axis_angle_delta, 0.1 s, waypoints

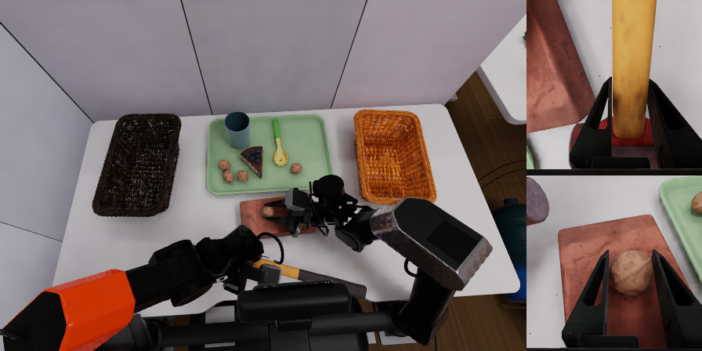R 270 2 69, 18 95 -27, 98 -19 1, 31. L 149 51 72, 16 -46 -87, -90 29 -32, 24. Camera 50 29 766, 42 -3 -91, -7 -100 0

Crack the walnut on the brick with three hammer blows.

right gripper: 0.0
left position: 1.4 -1.1 3.5; rotation: -0.68 -0.63 -0.37 13.6; gripper: 0.0
